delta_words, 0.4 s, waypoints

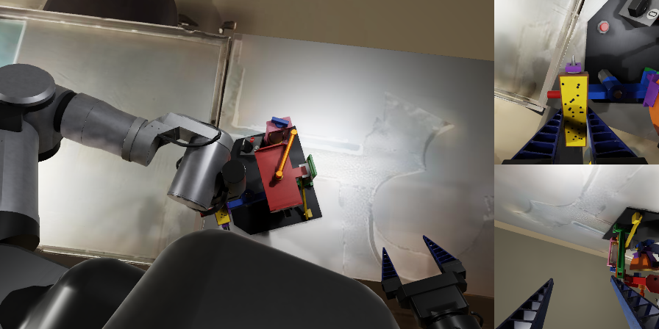R 317 758 21, -9 60 80, -93 24 -28, 79. L -66 828 125, 0 100 0, 95 0 30, 30. Camera 973, 0 97 25, 100 0 0

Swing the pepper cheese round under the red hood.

R right 0 tipaway 0 close 1 L right 1 near 6 ccw 5 close 30
